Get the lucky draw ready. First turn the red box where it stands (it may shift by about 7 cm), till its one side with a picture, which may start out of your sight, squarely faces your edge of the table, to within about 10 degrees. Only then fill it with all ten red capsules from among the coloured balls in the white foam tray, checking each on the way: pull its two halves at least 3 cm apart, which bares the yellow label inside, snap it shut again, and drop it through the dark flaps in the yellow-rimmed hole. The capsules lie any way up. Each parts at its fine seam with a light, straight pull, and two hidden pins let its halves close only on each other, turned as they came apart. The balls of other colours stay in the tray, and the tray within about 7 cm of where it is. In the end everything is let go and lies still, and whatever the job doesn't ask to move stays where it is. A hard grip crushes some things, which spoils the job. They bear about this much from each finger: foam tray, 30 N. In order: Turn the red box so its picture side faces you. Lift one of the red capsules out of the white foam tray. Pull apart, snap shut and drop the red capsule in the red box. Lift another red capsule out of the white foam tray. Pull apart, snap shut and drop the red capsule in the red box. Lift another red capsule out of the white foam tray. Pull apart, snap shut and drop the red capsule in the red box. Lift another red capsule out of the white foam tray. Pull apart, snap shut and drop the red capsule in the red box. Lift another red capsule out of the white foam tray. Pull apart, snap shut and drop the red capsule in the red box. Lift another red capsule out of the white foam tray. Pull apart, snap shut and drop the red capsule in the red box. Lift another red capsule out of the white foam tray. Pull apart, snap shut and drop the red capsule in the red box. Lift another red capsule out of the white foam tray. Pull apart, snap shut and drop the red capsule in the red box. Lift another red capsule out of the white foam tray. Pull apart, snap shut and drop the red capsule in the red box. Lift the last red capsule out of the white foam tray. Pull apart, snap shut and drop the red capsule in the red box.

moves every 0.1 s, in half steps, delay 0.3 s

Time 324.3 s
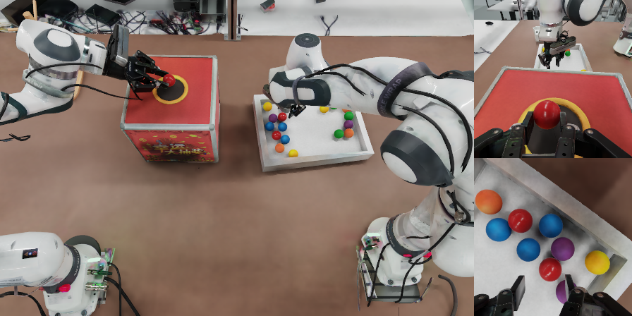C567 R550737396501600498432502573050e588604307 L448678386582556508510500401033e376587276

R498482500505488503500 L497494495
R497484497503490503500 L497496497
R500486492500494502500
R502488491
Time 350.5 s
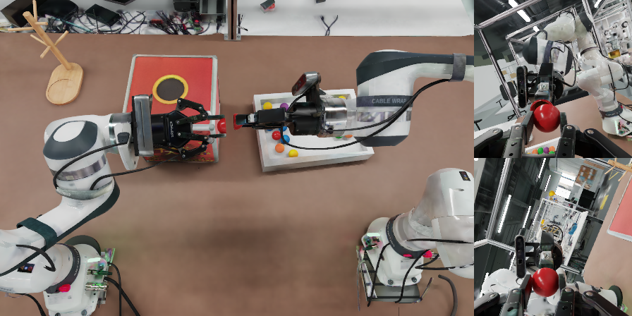C567 R500637328400499493497593535034e659589287 L494638325599501510509534406034e377593221

R499500490498494499490 L517498510
R500500492496496499490 L517498510
R500498494 L517500510
R503498495 L513500511
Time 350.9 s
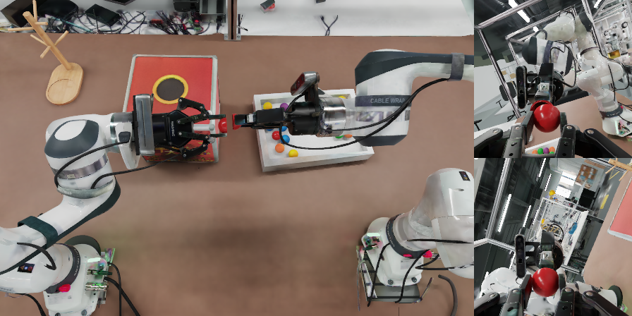C567 R499637328400499493497593536034e659589287 L495638325600501510509534406034e377592222

R503498497 L507502511
R504498499 L501500510
R503496497 L500498506
R503496495 L499496504
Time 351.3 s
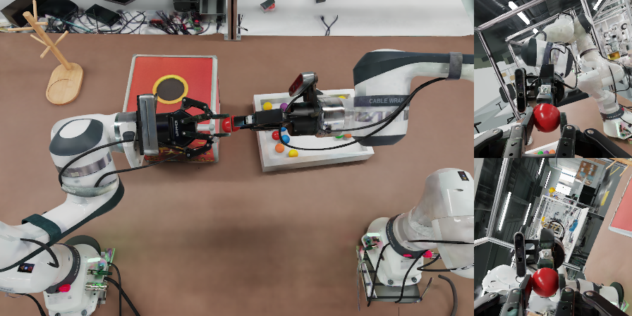C567 R499638327400500491497594534034e659589288 L497638326600499509509534406034e377592224

R503498495 L499496502
R502498493
R502498493
R503498495 L499500496
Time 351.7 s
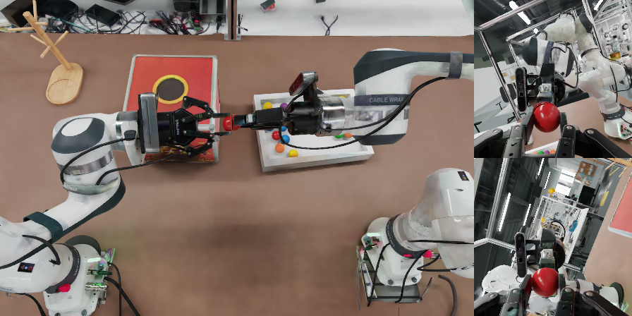C567 R499637328400500492497594534034e659589288 L497638327600499510509534406034e378591225

R503498495 L499502494
R503498495 L499502494
R503498495 L499502494
R503498495 L497500497
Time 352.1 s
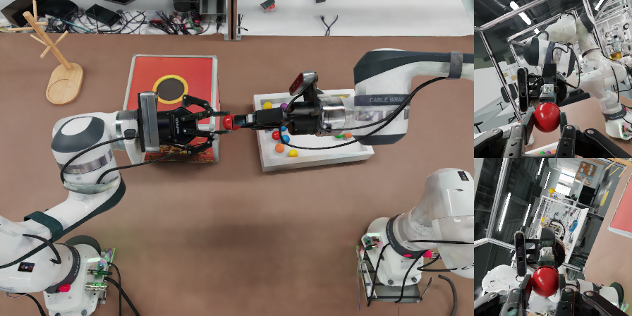C567 R499637328400500492497594534034e659589288 L497638327599499510510534407034e378591225

R501498496 L499500496
R501498496
R494498493500498500490 L505500495
R487496491 L513498493500502500490
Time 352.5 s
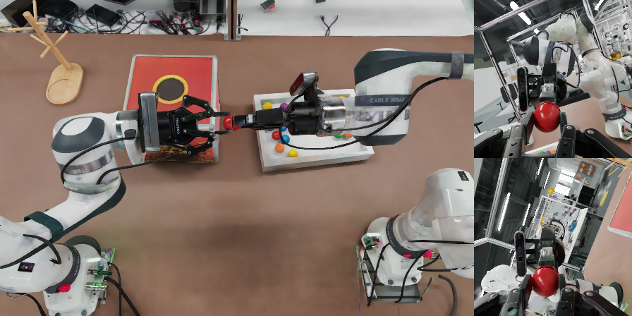C567 R499637327400500492497594534034e659589288 L497638327599499510510534407034e378591225

R482496488500496502490 L516496492
R480494486 L520496491
R480494486 L520496491
R480494486 L517496494
R482494492 L512498497
R482494492 L512498497
R482496492 L512498497
R482496492 L512498497
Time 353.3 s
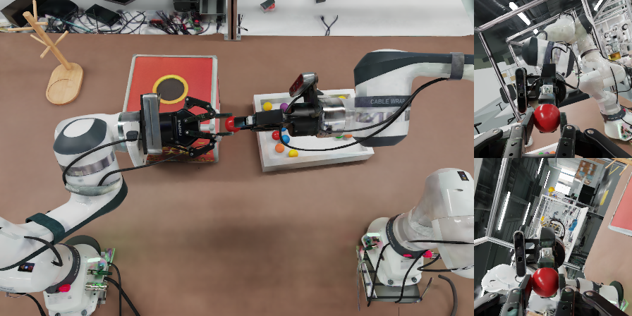C567 R499637326400500491497594534034e659589288 L499638326600499510509534407034e378591224

R482494492 L512498497
R482494492 L512498497
R482496492 L512498497
R482496492 L512498497
R482494492 L512498497
R482494492 L512498497
R482496492 L512498497
R482496492500496502517 L512498497
R482496492500496502517 L512498497
R482496492500496502517 L512498497
R482496494500496502512 L510498499
R488502509 L503498505
R492508518 L498500509
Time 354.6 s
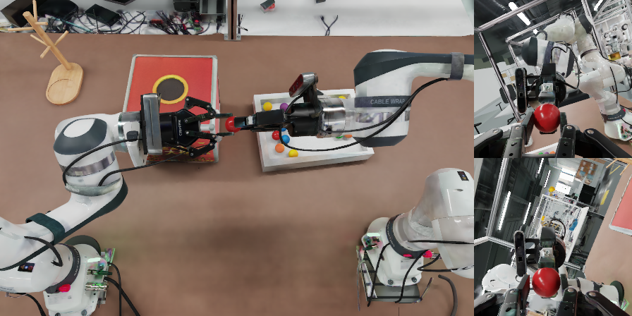C567 R498637325401499490496594534045e659589288 L499638326600499509509535407034e378591224

R493510520 L496502509
R494510518 L496502507
R496508517 L498502507
R501506512 L497500505
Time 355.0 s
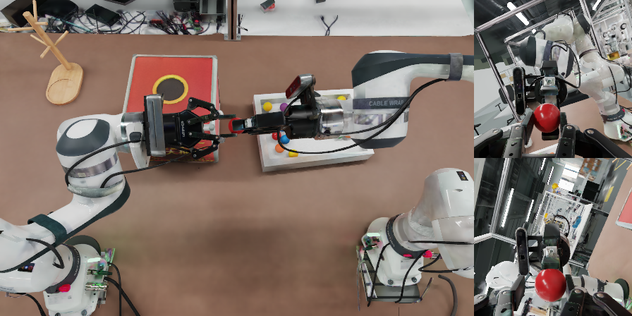C567 R497635323401499488494594534051e659589289 L500637325600499509509535407034e379591224

R502502508 L497500505
R517500504 L490498501
R532498502 L485498498
R558508508503498495500 L464502505497502505490
